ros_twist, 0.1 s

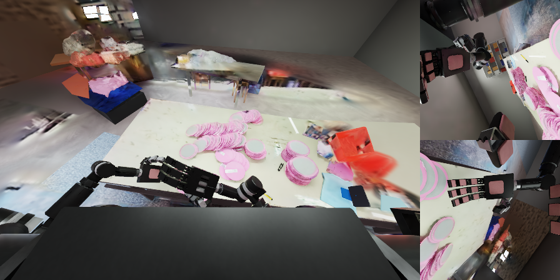R 328 141 353, -36 88 -29, 78 46 43, 101, tips -31 88 165, 25 193 213, 22 220 190, 22 240 160. L 458 246 257, 79 -61 7, 44 64 63, 117, tips -31 -93 163, 54 -218 211, 49 -243 185, 45 -260 152. Base. Camera 108 -2 932, 65 0 -76, 0 -100 0

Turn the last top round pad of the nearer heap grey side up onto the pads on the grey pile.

right_twist: {linear: {x: 0.000, y: 0.000, z: 0.000}, angular: {x: 0.00, y: 0.00, z: 0.00}}
right_gripper: {position: 0.101}
right_thumb: {thumb_x: 0.000, thumb_y: 0.000, thumb_z: 0.000}
right_index: {index_x: 0.000, index_y: 0.000, index_z: 0.000}
right_middle: {middle_x: 0.000, middle_y: 0.000, middle_z: 0.000}
right_ring: {ring_x: 0.000, ring_y: 0.000, ring_z: 0.000}
left_twist: {linear: {x: -0.075, y: 0.062, z: -0.028}, angular: {x: 0.46, y: -0.47, z: -0.51}}
left_gripper: {position: 0.117}
left_thumb: {thumb_x: 0.000, thumb_y: 0.000, thumb_z: 0.000}
left_index: {index_x: 0.000, index_y: 0.000, index_z: 0.000}
left_middle: {middle_x: 0.000, middle_y: 0.000, middle_z: 0.000}
left_ring: {ring_x: 0.000, ring_y: 0.000, ring_z: 0.000}
cmd_vel: {linear: {x: 0.000, y: 0.000}, angular: {z: 0.00}}
